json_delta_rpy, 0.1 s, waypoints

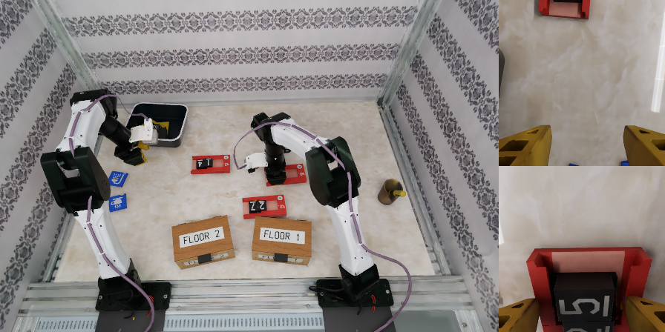R 381 -108 29, -1 -4 -100, 100 9 -1, 54. L 400 310 134, 3 -37 -93, -100 -10 1, 46. Camera -167 -41 893, 56 2 -83, -1 -100 -3

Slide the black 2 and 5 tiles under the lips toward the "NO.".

{"right": {"position": {"x": 4.1, "y": 12.0, "z": 2.0}, "rotation": {"roll": 2.0, "pitch": 0.0, "yaw": 0.8}, "grip": 0.59}, "left": {"position": {"x": -0.9, "y": 0.0, "z": 0.4}, "rotation": {"roll": 0.4, "pitch": -0.1, "yaw": -0.4}, "grip": 0.50}}
